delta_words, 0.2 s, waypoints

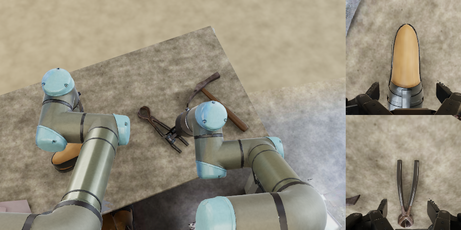R 5 1377 622, -31 91 29, -68 0 -73, 66. L -284 1347 592, -1 100 0, -67 0 74, 88. Camera 1461, 0 90 44, 100 0 0

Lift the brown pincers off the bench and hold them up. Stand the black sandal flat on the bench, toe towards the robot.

R left 11 down 11 away 4 tipaway 0 open 1 L down 2 tipaway 0
